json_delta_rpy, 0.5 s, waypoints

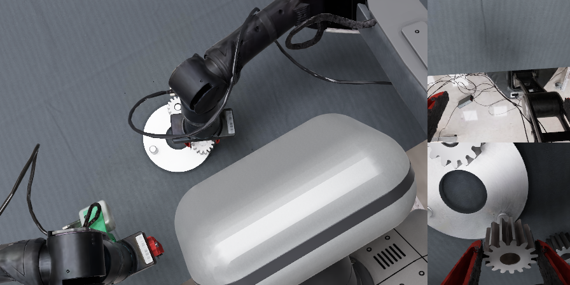R 295 -4 61, -18 9 -98, -41 -91 0, 41. L 171 200 188, -12 -6 -99, -11 -99 8, 98. Camera 157 55 1033, 13 -8 -99, -52 -86 0

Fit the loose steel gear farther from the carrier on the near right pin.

{"right": {"position": {"x": -6.0, "y": 6.3, "z": -5.6}, "rotation": {"roll": 0.2, "pitch": 0.5, "yaw": 0.3}, "grip": 0.00}}
